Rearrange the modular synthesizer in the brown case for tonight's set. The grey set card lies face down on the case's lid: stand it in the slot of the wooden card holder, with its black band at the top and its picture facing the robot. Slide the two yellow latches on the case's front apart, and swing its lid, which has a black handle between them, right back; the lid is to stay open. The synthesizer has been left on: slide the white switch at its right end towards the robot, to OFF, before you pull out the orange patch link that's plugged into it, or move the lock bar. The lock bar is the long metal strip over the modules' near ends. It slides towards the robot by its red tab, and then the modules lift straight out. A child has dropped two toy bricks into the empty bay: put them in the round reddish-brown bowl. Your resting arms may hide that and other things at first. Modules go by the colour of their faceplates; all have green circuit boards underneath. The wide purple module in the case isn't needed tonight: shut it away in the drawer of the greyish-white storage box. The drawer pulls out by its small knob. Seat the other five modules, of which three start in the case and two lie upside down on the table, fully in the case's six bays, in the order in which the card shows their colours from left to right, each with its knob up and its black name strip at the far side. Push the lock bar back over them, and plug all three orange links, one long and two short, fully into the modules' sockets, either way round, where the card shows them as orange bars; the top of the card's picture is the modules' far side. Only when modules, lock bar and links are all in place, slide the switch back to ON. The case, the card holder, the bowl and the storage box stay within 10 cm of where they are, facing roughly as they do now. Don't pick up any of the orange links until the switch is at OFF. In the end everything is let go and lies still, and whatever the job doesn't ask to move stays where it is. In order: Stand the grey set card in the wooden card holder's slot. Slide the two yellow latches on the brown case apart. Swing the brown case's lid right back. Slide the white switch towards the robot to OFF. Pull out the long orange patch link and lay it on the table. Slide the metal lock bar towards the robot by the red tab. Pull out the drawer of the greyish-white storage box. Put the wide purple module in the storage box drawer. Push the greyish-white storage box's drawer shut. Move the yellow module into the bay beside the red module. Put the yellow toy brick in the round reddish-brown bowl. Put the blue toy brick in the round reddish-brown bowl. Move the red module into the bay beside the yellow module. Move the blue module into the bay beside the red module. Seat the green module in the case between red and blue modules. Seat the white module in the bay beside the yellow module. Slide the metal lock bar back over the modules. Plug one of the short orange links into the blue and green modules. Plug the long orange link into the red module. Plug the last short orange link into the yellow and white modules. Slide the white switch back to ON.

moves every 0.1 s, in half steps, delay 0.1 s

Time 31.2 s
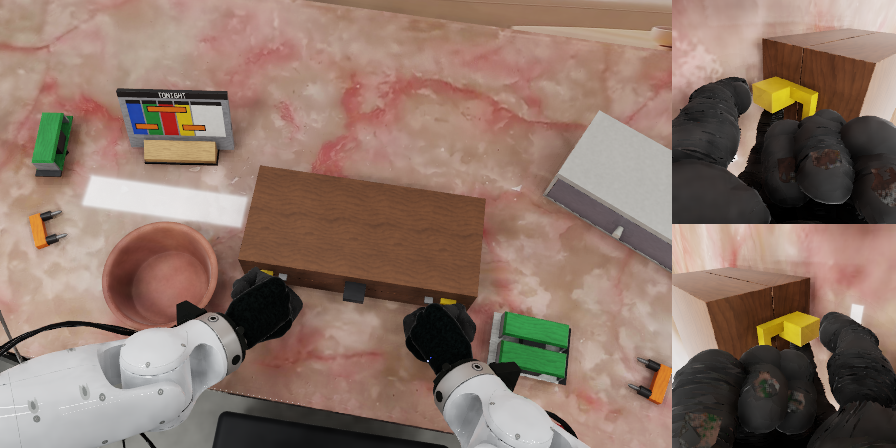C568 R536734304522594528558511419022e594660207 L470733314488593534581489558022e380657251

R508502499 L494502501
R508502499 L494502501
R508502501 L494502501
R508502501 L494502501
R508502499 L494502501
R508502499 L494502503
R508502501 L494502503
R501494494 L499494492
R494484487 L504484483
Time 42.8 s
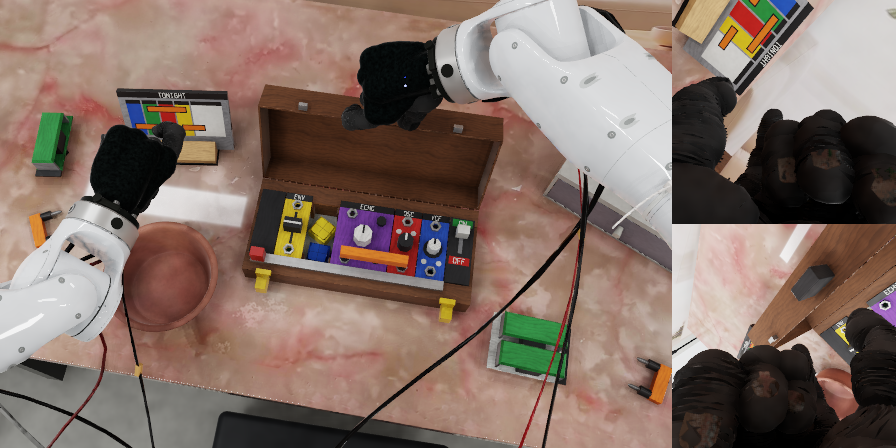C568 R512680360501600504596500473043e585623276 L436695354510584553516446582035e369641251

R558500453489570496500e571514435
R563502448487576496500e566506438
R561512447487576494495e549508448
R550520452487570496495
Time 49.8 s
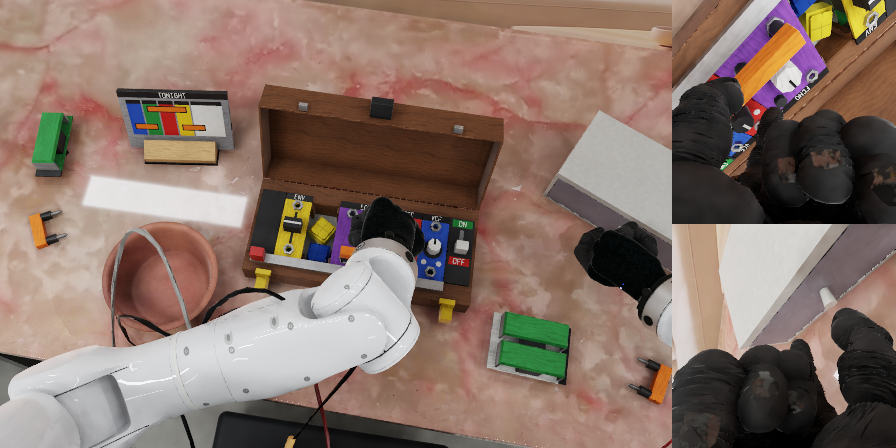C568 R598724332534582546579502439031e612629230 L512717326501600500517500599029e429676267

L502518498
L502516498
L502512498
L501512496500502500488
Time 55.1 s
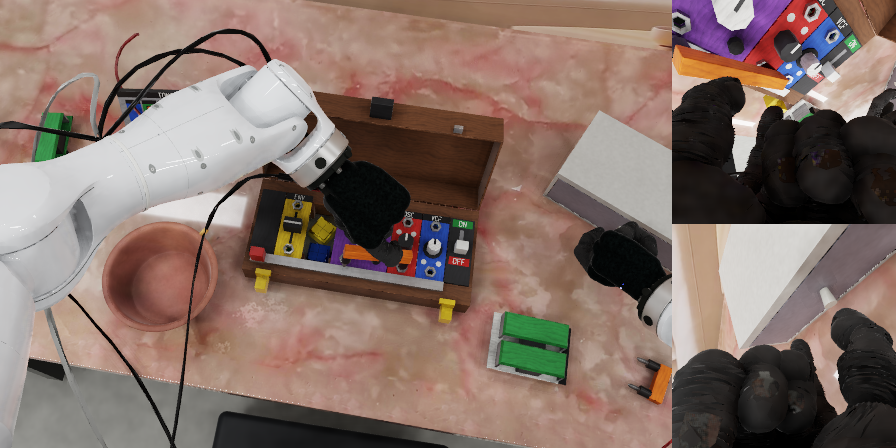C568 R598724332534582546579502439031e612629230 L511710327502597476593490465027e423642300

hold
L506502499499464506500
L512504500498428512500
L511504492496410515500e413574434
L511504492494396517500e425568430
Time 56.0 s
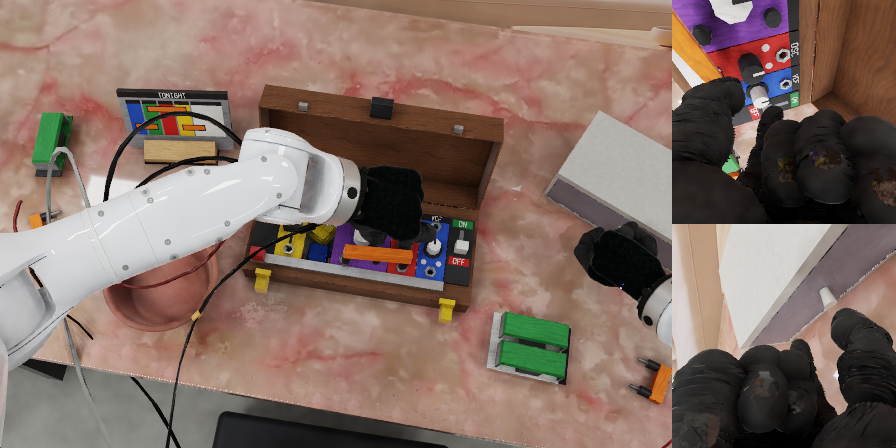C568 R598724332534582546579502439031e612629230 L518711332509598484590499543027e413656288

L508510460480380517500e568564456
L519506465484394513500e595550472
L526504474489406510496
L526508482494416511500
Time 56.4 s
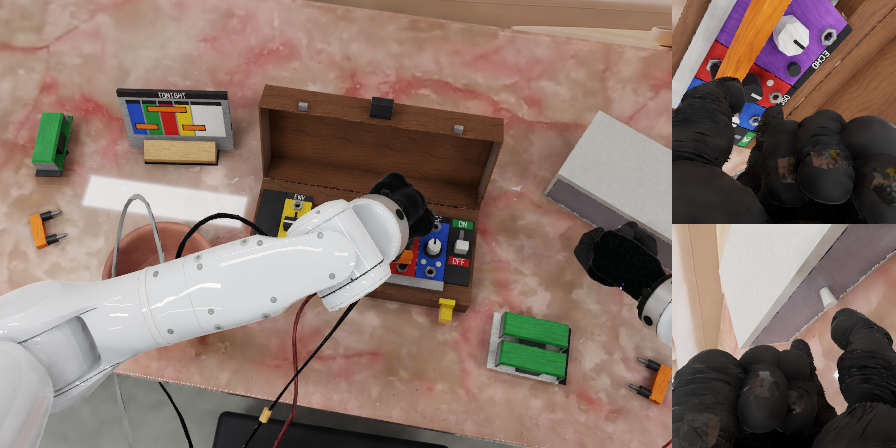C568 R598724332534582546579502439031e612629230 L518713329511598483530513595027e424666281

L514532484495454507500
L508550483498492500500
L492546489500500502491
L493528491498500502491
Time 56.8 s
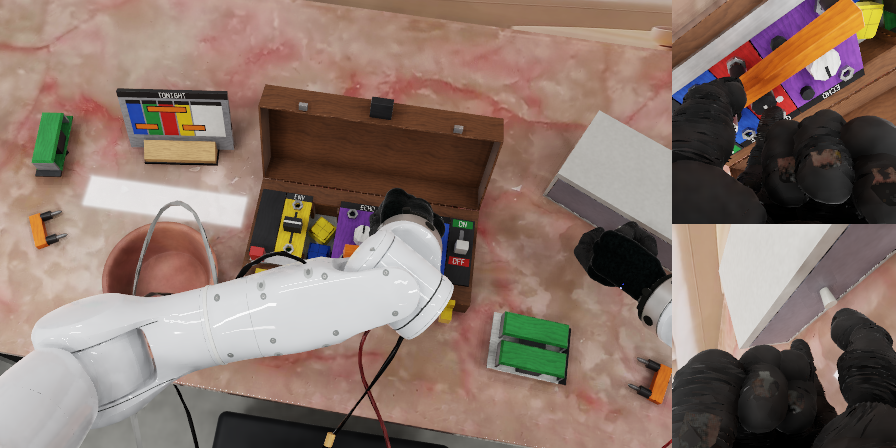C568 R598724332534582546579502439031e612629230 L520720326511598484502516599020e436669279

L498510498500500500482
L498504498500500500485
L498502500500500500494
L498502500500500500494
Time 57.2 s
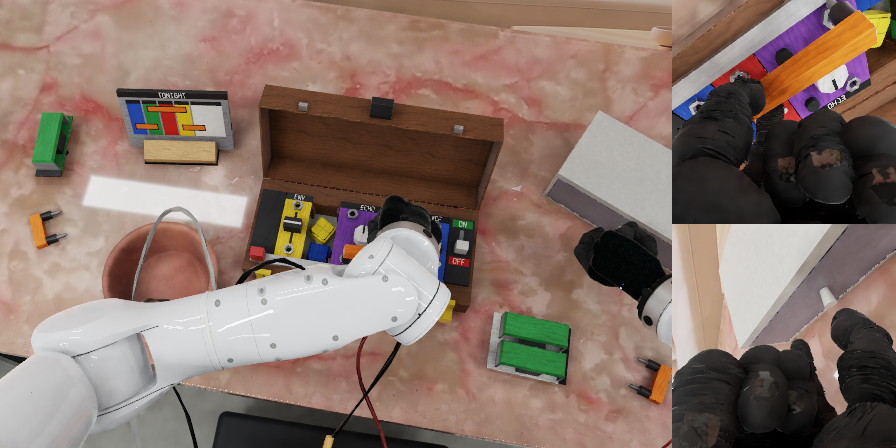C568 R598724332534582546579502439031e612629230 L520721326512598484503515599009e436669278

L498502500500500500494
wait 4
L500492502
L503482504
L505472507
L507466509
L506454501
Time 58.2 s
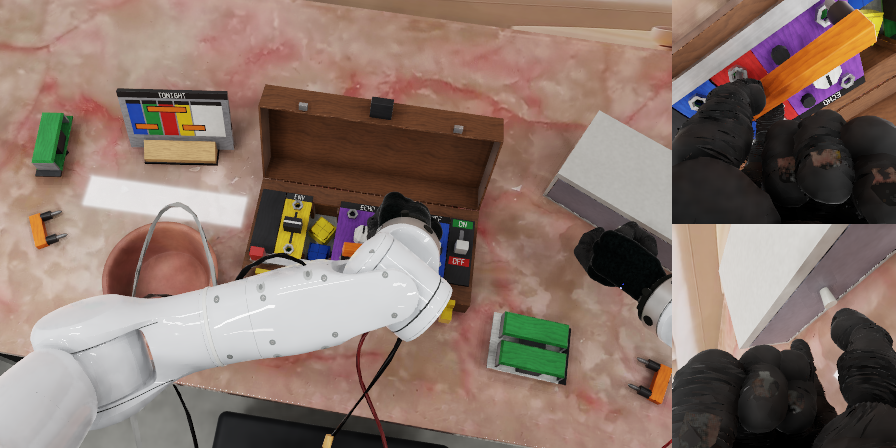C568 R598724332534582546579502439031e612629230 L520718326511598484502516599009e436668279

L505442493
L504460497
L505482503
L501496504
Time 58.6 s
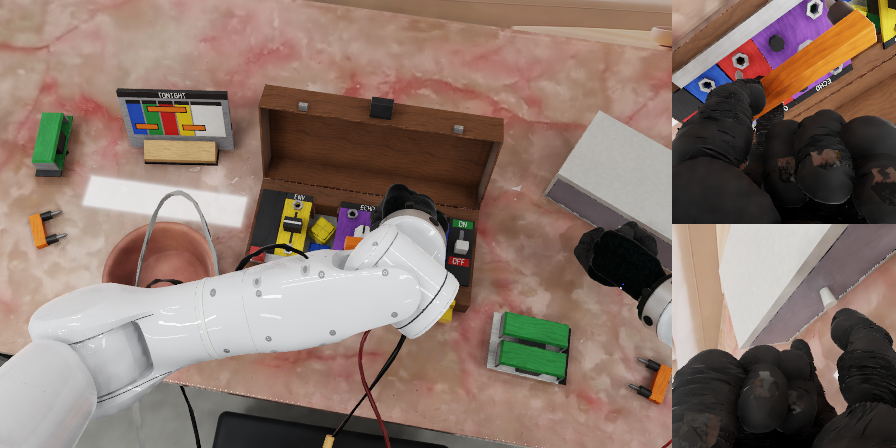C568 R598724332534582546579502439031e612629230 L520711325511598484503516599009e436667281

L502496502
L502496502
L502496502
L502496502
L502496502
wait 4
L499516452475502498494
L498534405449504495494
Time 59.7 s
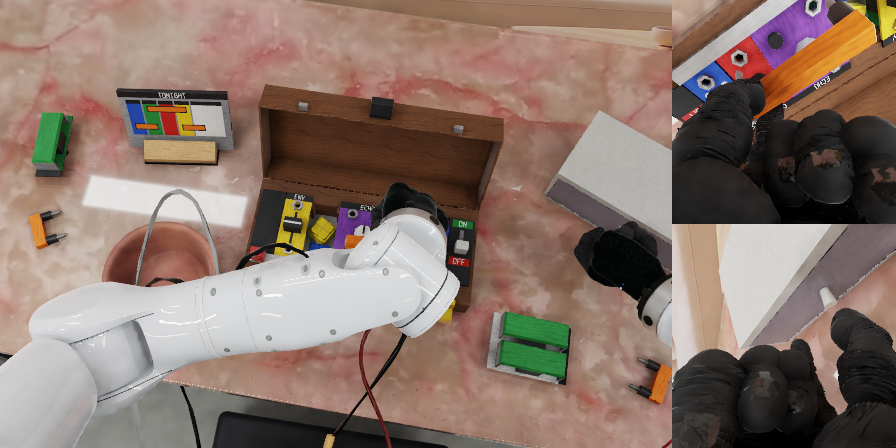C568 R598724332534582546579502439031e612629230 L521711322512597477503523597009e436668280

L495540387441504495494
L494540390441504495494
L496544391440504493494
L497548395441504495494
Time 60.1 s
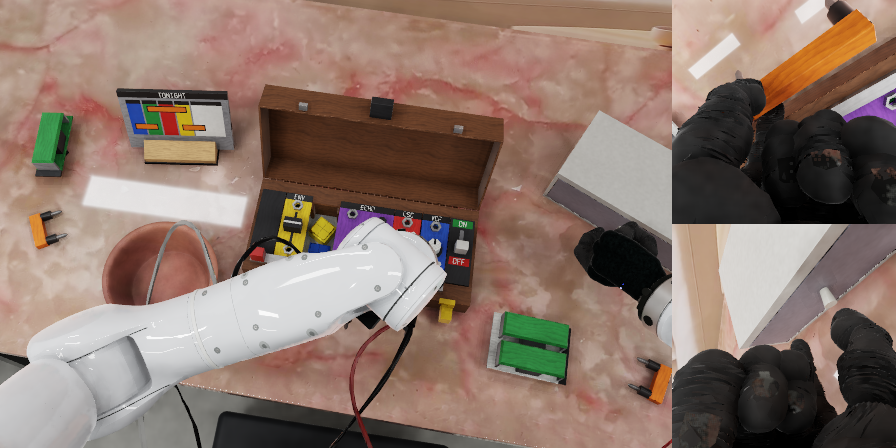C568 R598724332534582546579502439031e612629230 L520718301514580442508558581009e435671276

L495560436465502497494e493510483
L496570476490498499494e491504491
L493560495
L495544493
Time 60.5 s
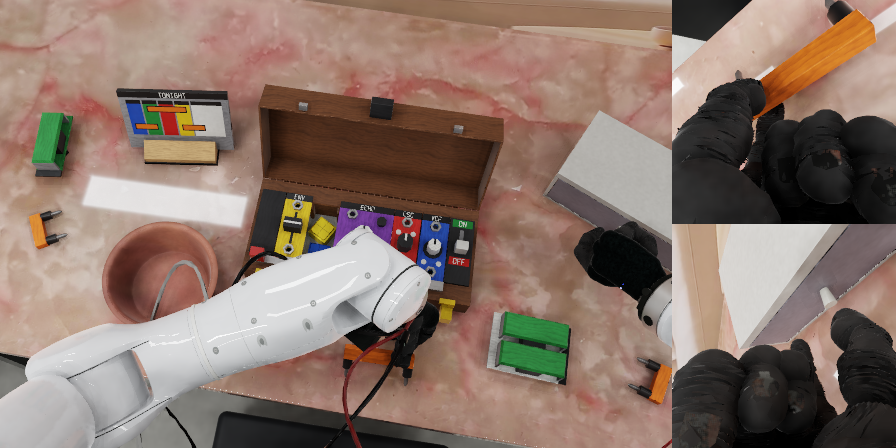C568 R598724332534582546579502439031e612629230 L520730290515567427510572568009e434673272

L499524494
L499510494
L501502496
L501502496
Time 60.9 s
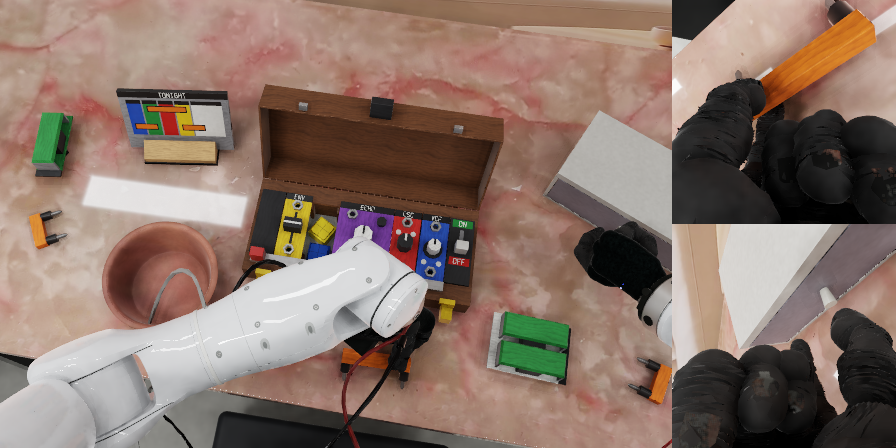C568 R598724332534582546579502439031e612629230 L520734290515566427510573568009e435674271

L501502496
L499502496
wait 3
L500500500500500500514
L500500500500500500511
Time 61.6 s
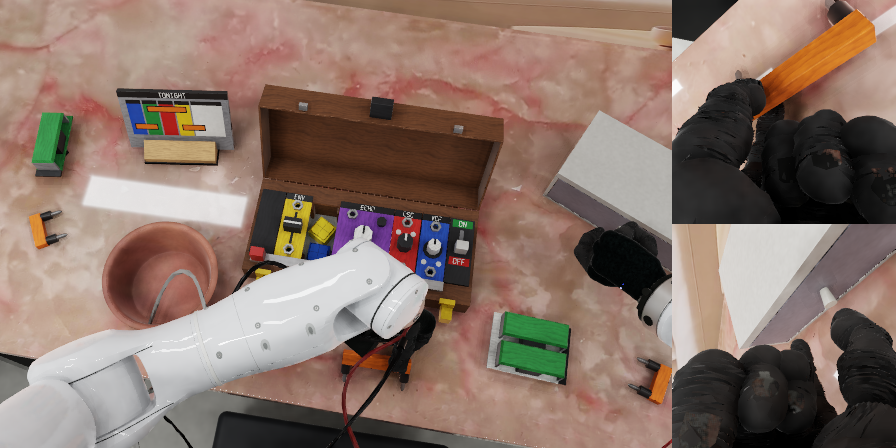C568 R598724332534582546579502439031e612629230 L520734290515566427510573568009e435674271

L500500500500500500509
L500498500500500500505
L498490510
L495482519
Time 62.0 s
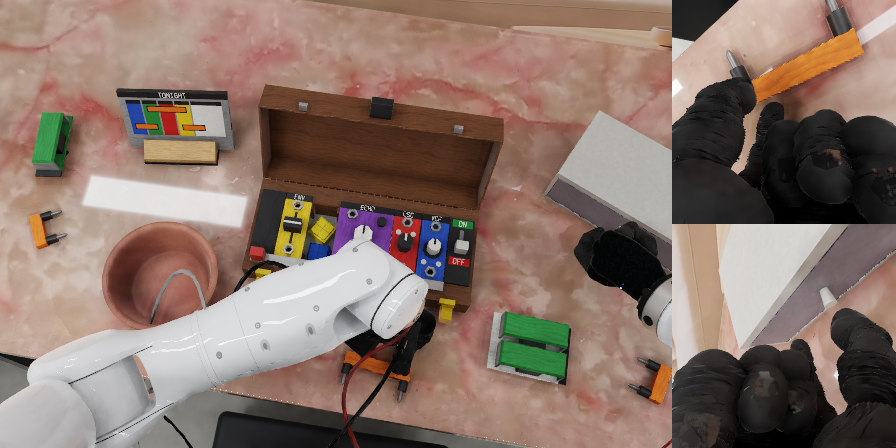C568 R598724332534582546579502439031e612629230 L520733290515566426510573567017e434673271

L494474529
L495472533e494480531
L497482523e496484525
L498494514
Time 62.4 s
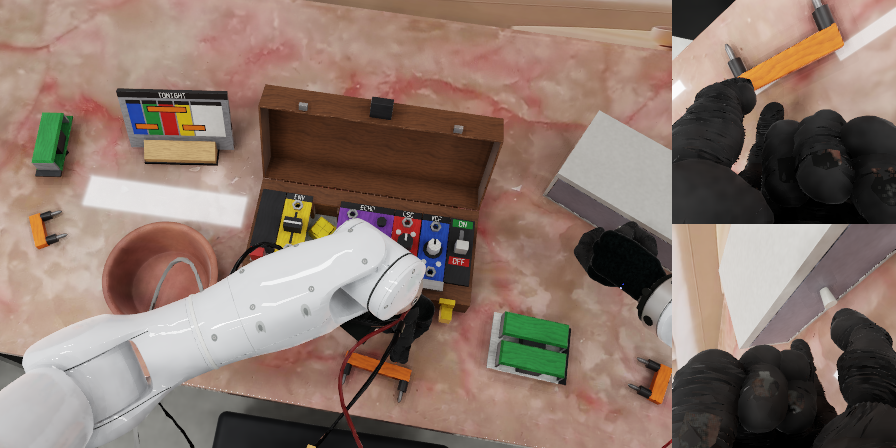C568 R598724332534582546579502439031e612629230 L519729295515566426510573567018e434672275

hold
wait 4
L498470502
L495440505
R498500500 L497440507
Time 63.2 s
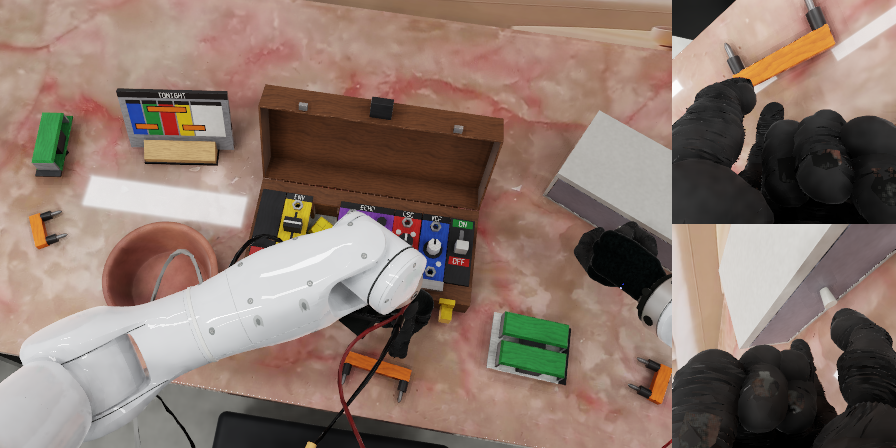C568 R598724332534582546579502439031e612629230 L518724295514566426510573567018e432670277

L475464522512502500500
L448480534521506503500e446474530
L437486538523506507500e436468532
L461490526515504504500
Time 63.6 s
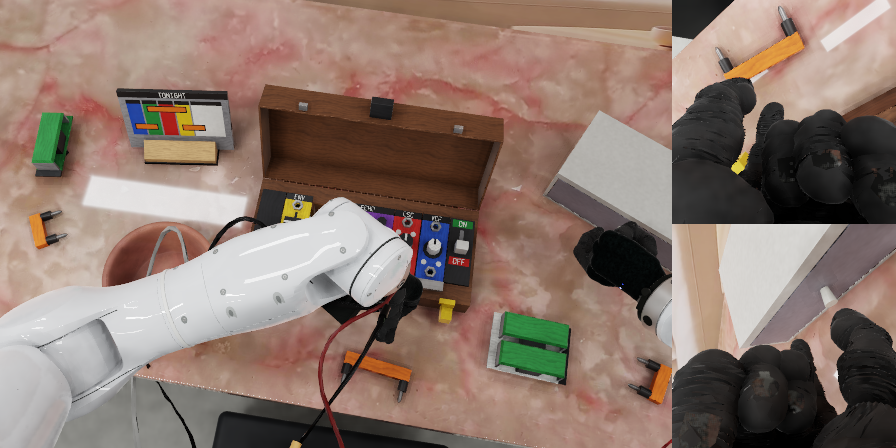C568 R598724332534582546579502439031e612629230 L512718299512573432510567574018e426667280

L465492521512504502507
L448492532519504503507
L437492540521504505500e439470513
L457494525515504504500e458472514
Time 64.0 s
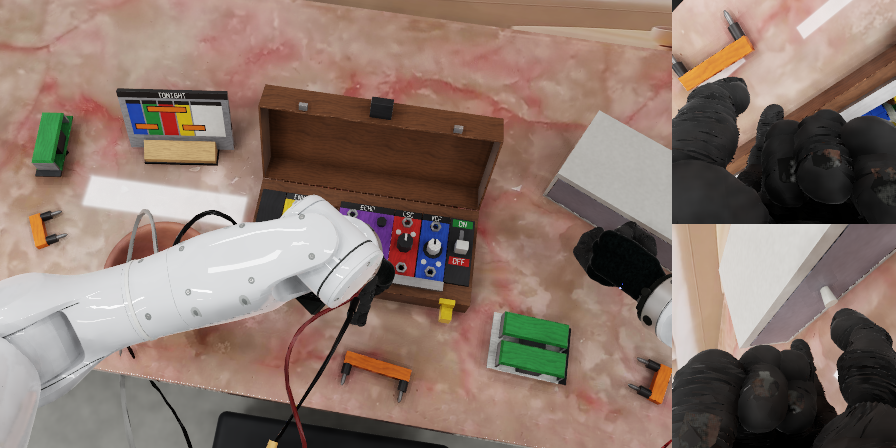C568 R598724332534582546579502439031e612629230 L502717305509581441511558581023e418663283

L455492527517504504500
L448492532519506503500
L437492538521506505500
L457494525515504504500
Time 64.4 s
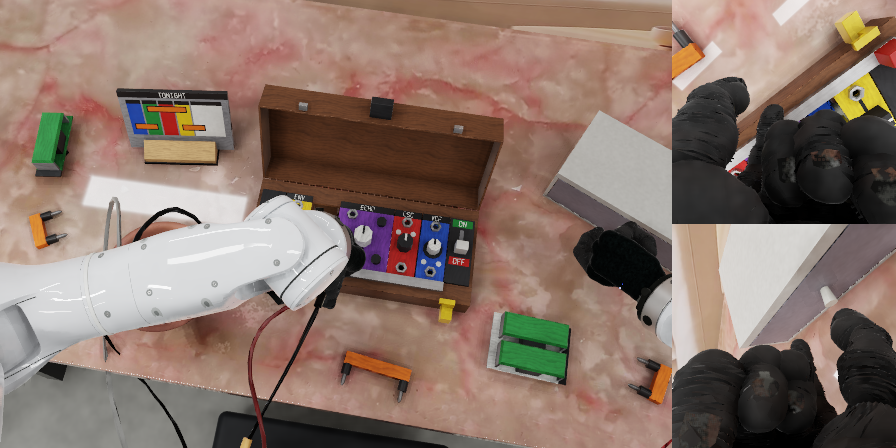C568 R598724332534582546579502439031e612629230 L491715313504589454512545588023e407658283

L457494523513504504506
L448492532519504503506
L440492535521504503500
L457496521512504502500
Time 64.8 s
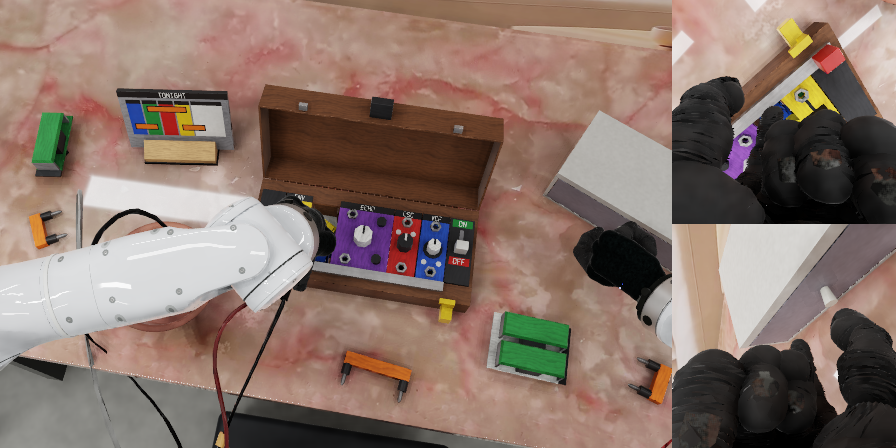C568 R598724332534582546579502439031e612629230 L481713320501594466514534593028e399655282

L464498515511504504500
L466496517511502504500
L468498515508502503500
L473498512508502501500
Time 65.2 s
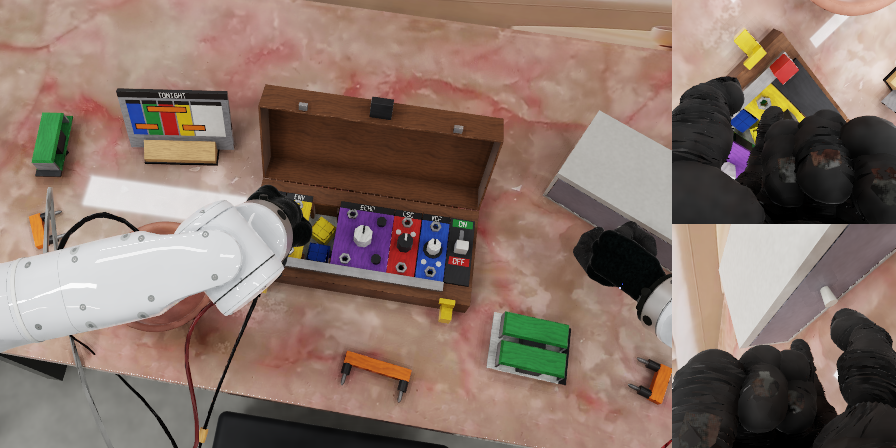C568 R598724332534582546579502439031e612629230 L474713324498596473515527595028e393652280

L479498509506502501500
L485500506
L487500506504502501500
L487498506
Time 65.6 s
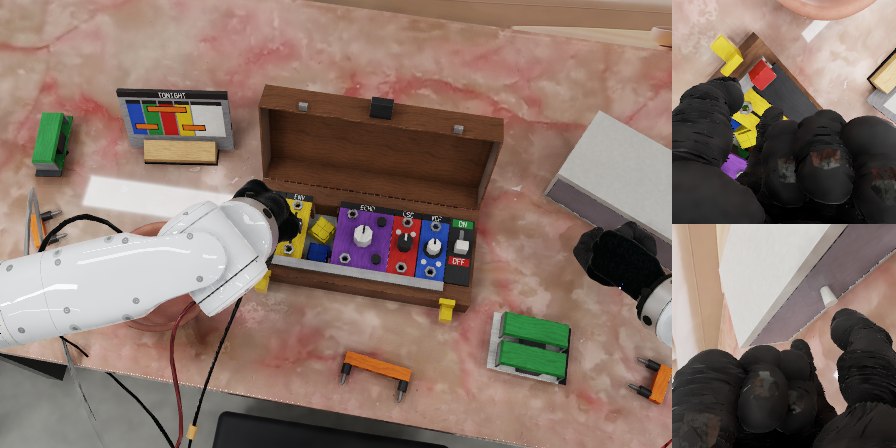C568 R598724332534582546579502439031e612629230 L471712326497597477515524596028e390651278

L486500504504502501500
L487500506
L490500501
L496500499
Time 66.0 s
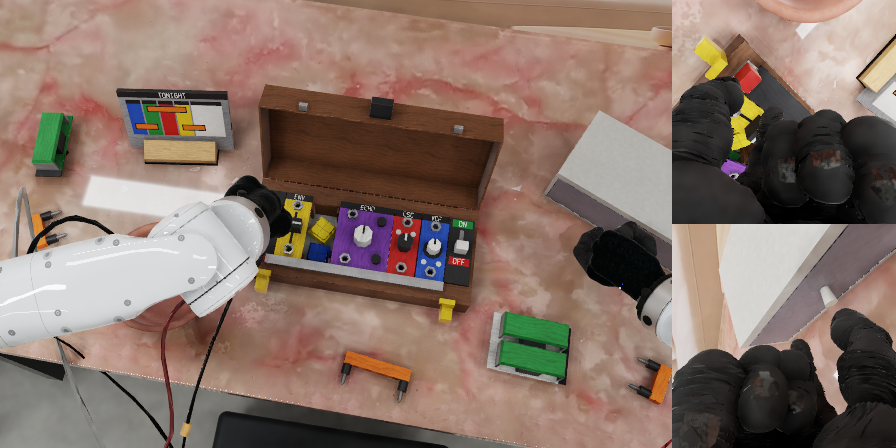C568 R598724332534582546579502439031e612629230 L468712327496598479516521596028e389650277

hold
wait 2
L500520500
L498540500
L497550494
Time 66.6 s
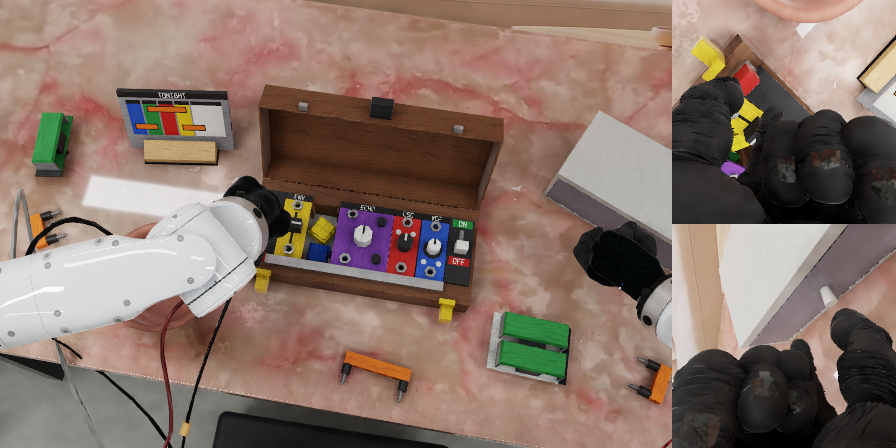C568 R598724332534582546579502439031e612629230 L468715327497598480516521596028e389650277

L499544492
L499532494
L498518488
L497510482
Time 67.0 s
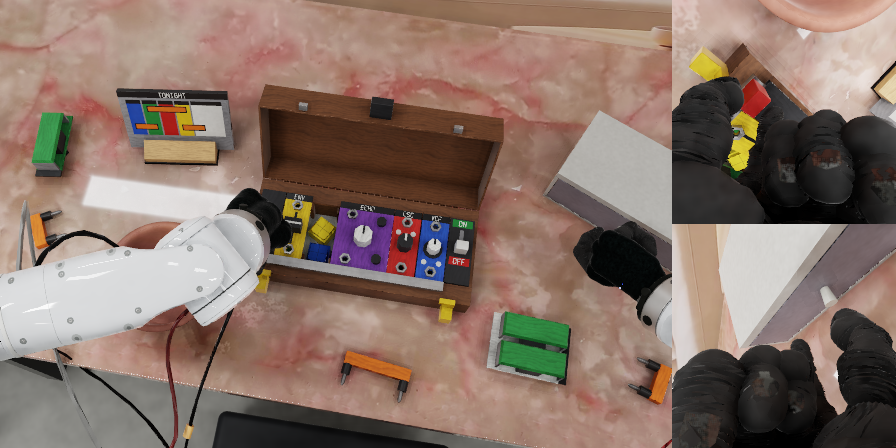C568 R598724332534582546579502439031e612629230 L468721326497598479516521596028e389652275

L497508480
L495508481
L495506482
L497506482
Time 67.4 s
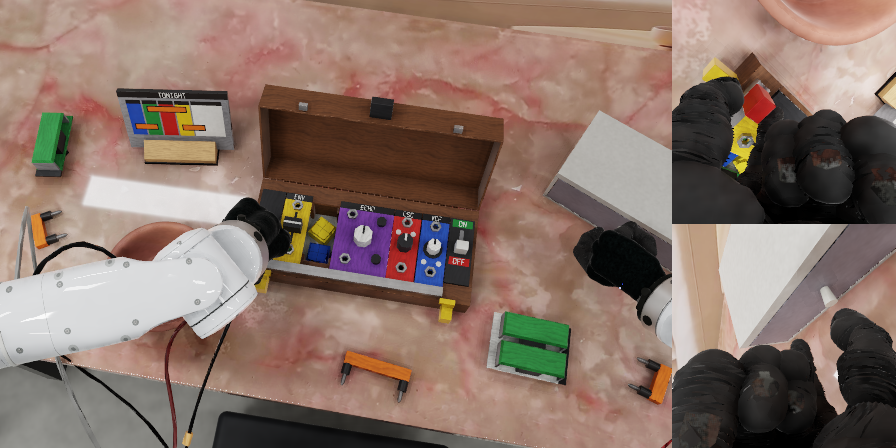C568 R598724332534582546579502439031e612629230 L467722324497598479516521596028e388653274

L497506482
L498506486
L498506488
L498506488
